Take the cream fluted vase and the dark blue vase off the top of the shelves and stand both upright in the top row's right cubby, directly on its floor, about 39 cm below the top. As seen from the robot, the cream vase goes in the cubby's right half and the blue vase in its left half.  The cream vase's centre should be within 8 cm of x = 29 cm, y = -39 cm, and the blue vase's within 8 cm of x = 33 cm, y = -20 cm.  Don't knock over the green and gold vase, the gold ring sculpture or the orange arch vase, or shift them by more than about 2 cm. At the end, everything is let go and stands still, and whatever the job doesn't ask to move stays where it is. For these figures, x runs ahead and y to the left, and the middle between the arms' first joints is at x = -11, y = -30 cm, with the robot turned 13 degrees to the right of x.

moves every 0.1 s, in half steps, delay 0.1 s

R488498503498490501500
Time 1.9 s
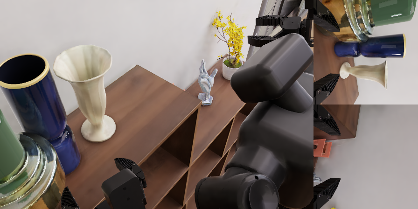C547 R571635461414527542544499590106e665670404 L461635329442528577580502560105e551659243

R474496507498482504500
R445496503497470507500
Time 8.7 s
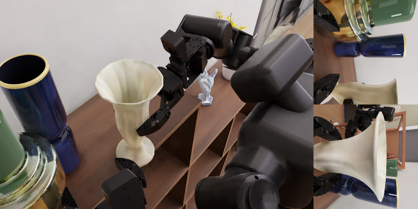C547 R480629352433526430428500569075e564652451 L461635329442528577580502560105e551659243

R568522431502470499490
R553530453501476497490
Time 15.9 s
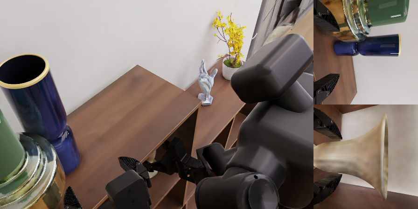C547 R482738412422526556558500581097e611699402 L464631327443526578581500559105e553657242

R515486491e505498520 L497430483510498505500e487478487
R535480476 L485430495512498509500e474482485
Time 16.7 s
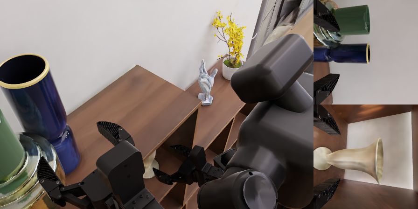C547 R500733395419528552554500584107e626696403 L454603332430506572572499570105e542643235

R584524449491476489500 L481470554500476504500e426432482
R591524461487476489500 L483474557502474503500
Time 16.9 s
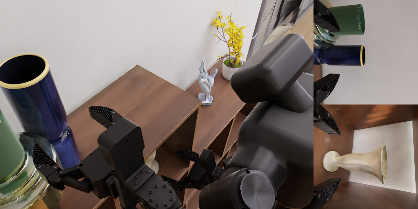C547 R508735389416533544547501588107e633693406 L451599336423503564564500577105e535636233

R596520488490484492500 L487488559502474503500
R597514506491490494500e576448540 L488498561499474503500
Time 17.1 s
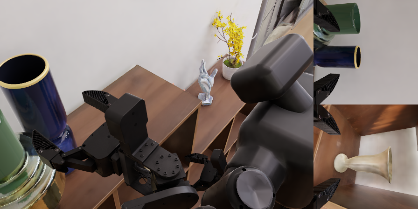C547 R515737388415536538542503591107e638690410 L449597340418501557557499582105e527630233

R590508536495496496500e572444541 L494504555498478501500
R584502564 L501504551501484502500
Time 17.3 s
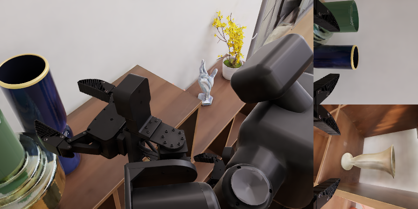C547 R527738390414539534538505592107e647683415 L447596346411500546546500589105e510620236

R578486586505506504500 L503504531500492500500
R578476597509510506500 L504508518e467498515
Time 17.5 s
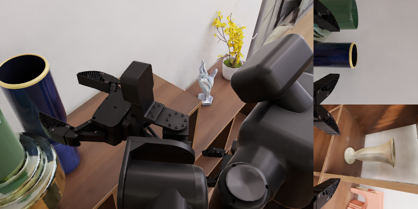C547 R532737396414538535539504592107e651679419 L447596349410499543543499590105e502618239

R580466596510514508500
R580458592511516510500e540438527
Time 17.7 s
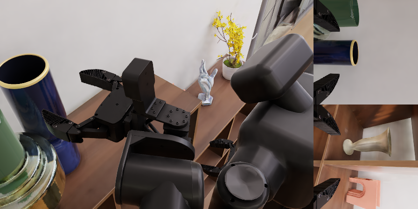C547 R542733409415532541544502590107e656671425 L448597350410500543543500590105e499617241

R567464571510514508500e533450515
R558472556508512505500
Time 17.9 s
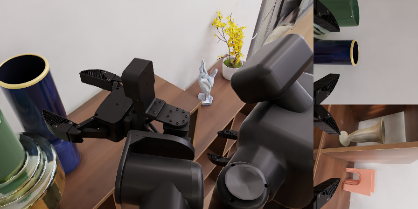C547 R547729414415528545547501588107e658667427 L448597350410500543543500590105e499617241

R530486531504506502500
R512498512
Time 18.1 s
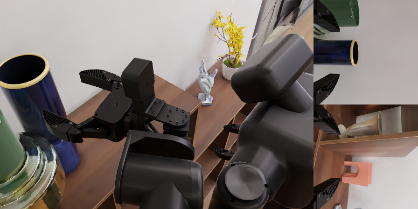C547 R552727419416526548550500587107e660664428 L447597350410500543543500590105e499617241

R502500503
hold
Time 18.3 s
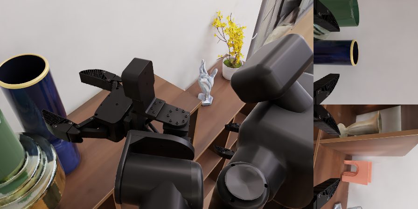C547 R553727420417526549551500586107e660663429 L447597350410500543543500590105e499617241

hold
R502500503
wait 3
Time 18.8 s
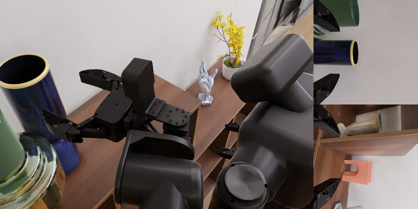C547 R553727420417526549551500586107e660663429 L447597350410500543543500590105e498617241

hold
L480500510
L459502521
L441510529
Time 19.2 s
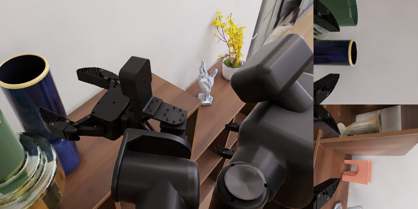C547 R553727420417526549551500586107e660663429 L443596352410499543543500590105e495617243

L435510532
L439510530
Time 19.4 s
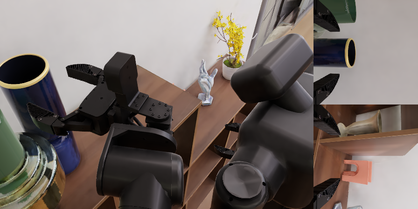C547 R553727420417526549551500586107e660663429 L437596355410499543543500590105e491617245

L445508529
L454508524
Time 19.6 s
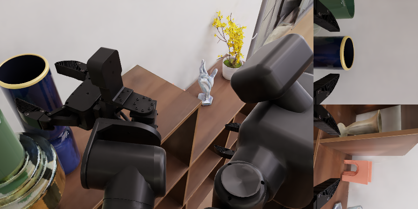C547 R553727420417526549551500586107e660663429 L431596358410499543543500590105e487617248

L460506520
L469506514
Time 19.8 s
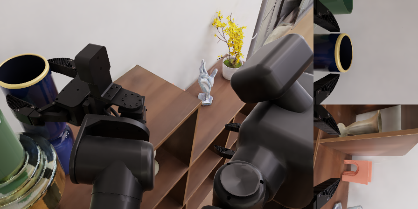C547 R553727420417526549551500586107e660663429 L428596359410499543543500590105e485618250

L475506513
L488506507500502500460
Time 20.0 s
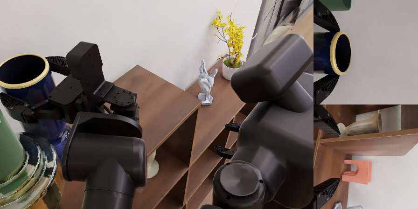C547 R553727420417526549551500586107e660663429 L425596361410500543543500590105e483618251

L496504505500502500460
L500504500499500498460
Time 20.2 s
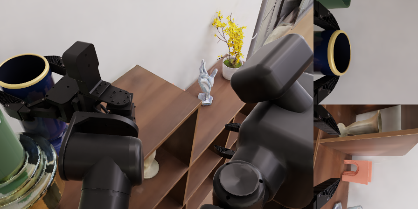C547 R553727420417526549551500586107e660663429 L424597361410499543543500590100e482618252

L500504500499500498460
L500504500500500500460
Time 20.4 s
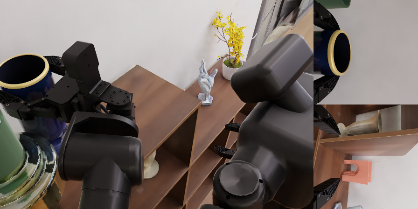C547 R553727420417526549551500586107e660663429 L424597361410500543543500590099e483618252

L500504500500500500460
L501496502
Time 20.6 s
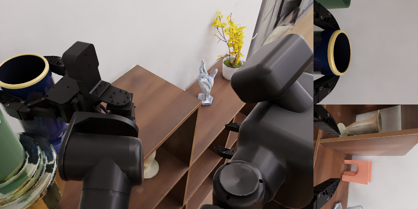C547 R553727420417526549551500586107e660663429 L424597361410499543543500590099e483618252

L502488503
L504472510
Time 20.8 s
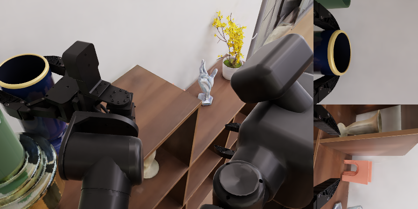C547 R553727420417526549551500586107e660663429 L424597361410501543543500590099e481619253

L507456515
L505456509
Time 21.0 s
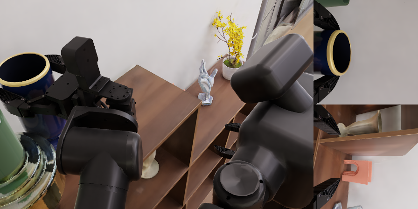C547 R553727420417526549551500586107e660663429 L425596363410503543543501590099e480619254

L502464499506500506490
L500478496
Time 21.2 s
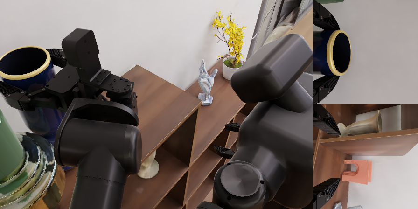C547 R553727420417526549551500586107e660663429 L425594364410502544544501590099e478619256

L500480496
L500480496
L500480496
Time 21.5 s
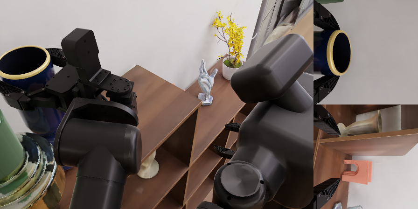C547 R553727420417526549551500586107e660663429 L425593364410502544544501590099e478619256

L500482496
L501488497
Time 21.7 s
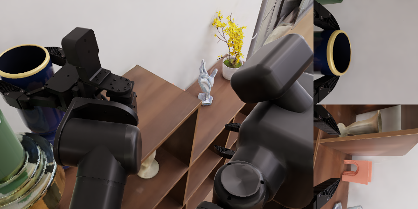C547 R553727420417526549551500586107e660663429 L425592364410501544544500590099e478619256

L501494497
hold
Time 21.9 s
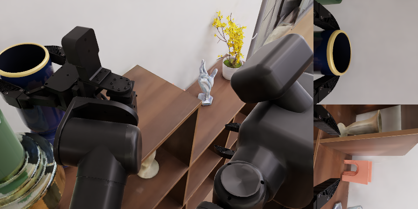C547 R553727420417526549551500586107e660663429 L425591363410500544544500590099e478619256

hold
hold
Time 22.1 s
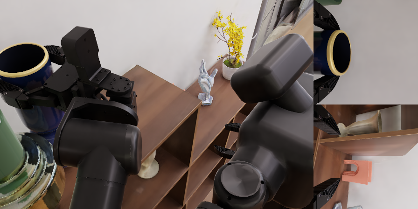C547 R553727420417526549551500586107e660663429 L425591363410500543543500590099e478619256

hold
L515496512500508500490
L526494524500514500490
L538492528500522500490
